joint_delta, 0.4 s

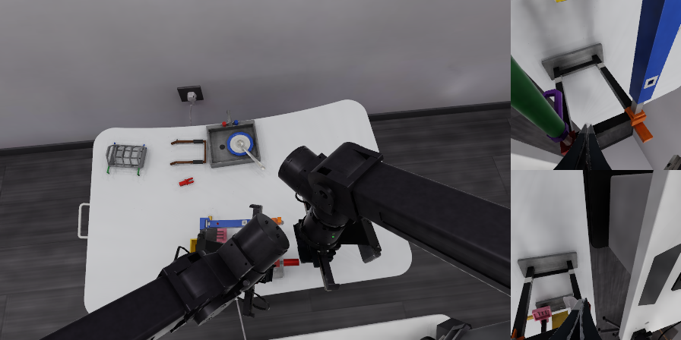R joints 35 98 66 -64 -18 127, 192 -100 148, -32 20 -93, -94 2 33, 0. L joints -59 98 61 -24 -4 -131, 212 -41 147, 25 -38 -89, 91 -22 35, 0. Camera 135 -7 743, 37 -5 -93, -13 -99 0

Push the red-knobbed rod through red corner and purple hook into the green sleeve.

R516514516501497517500
